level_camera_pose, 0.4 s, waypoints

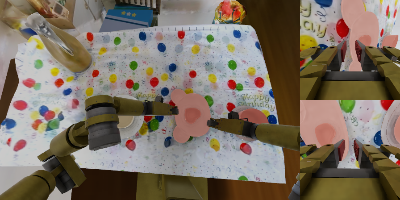R 223 575 39, -17 97 16, 95 21 -24, 22. L 61 575 92, 56 82 8, 83 -56 -6, 22. Camera 621, -6 97 24, 100 7 0
R556644260483597516595521476022 L515644273556582508583444494022

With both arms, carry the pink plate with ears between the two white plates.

R557625272482597517595522477024 L506627286556583508583445494024
